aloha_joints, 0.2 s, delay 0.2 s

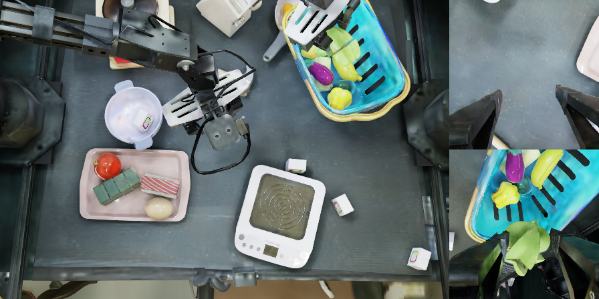R joints -16 6 -3 -5 105 26, 94 -169 216, -1 -35 -94, 76 -61 22, 38. L joints 1 10 11 -12 57 69, -28 40 107, -19 -19 -96, -45 89 -9, 55. Camera -273 27 848, 25 -1 -97, 1 -100 1
[0.017, 0.173, 0.188, -0.214, 1.001, 1.203, 0.90, -0.278, 0.107, -0.051, -0.080, 1.841, 0.447, 0.63]

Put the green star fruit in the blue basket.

[-0.008, 0.332, -0.064, -0.232, 1.088, 1.357, 0.93, -0.352, -0.104, 0.243, -0.070, 1.678, 0.493, 0.52]
